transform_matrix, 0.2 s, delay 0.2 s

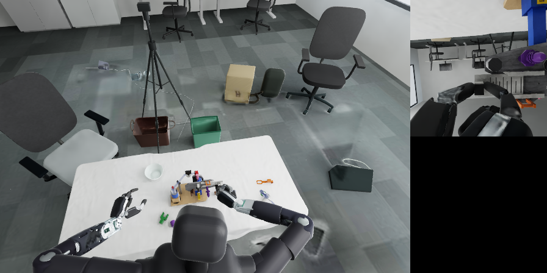R 400 -143 184, 95 12 -27, -11 99 6, 13, tips 17 22 127, 21 67 145, 6 38 86, -11 34 83, -29 33 81. L 346 270 245, 72 -58 -39, 69 54 48, 53, tips -35 -2 128, -36 79 145, -11 34 84, 6 36 82, 22 39 80. Camera -67 -34 1186, 63 -3 -78, -5 -100 0
right matrix: -0.279 -0.109 0.954 0.400 0.031 0.992 0.123 -0.143 -0.960 0.064 -0.273 0.184; gripper: 0.013; thumb: 0.017 0.022 0.127; index: 0.021 0.067 0.145; middle: 0.006 0.038 0.086; ring: -0.011 0.034 0.083; little: -0.029 0.033 0.081
left matrix: 0.063 0.693 0.718 0.346 0.611 0.542 -0.577 0.270 -0.789 0.475 -0.389 0.245; gripper: 0.053; thumb: -0.035 -0.002 0.128; index: -0.036 0.079 0.145; middle: -0.011 0.034 0.084; ring: 0.006 0.036 0.082; little: 0.022 0.039 0.080

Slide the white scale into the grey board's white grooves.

right matrix: -0.277 -0.116 0.954 0.398 0.031 0.991 0.129 -0.134 -0.960 0.066 -0.271 0.185; gripper: 0.000
left matrix: 0.062 0.693 0.718 0.346 0.610 0.543 -0.577 0.270 -0.790 0.474 -0.390 0.245; gripper: 0.059; thumb: -0.035 -0.001 0.128
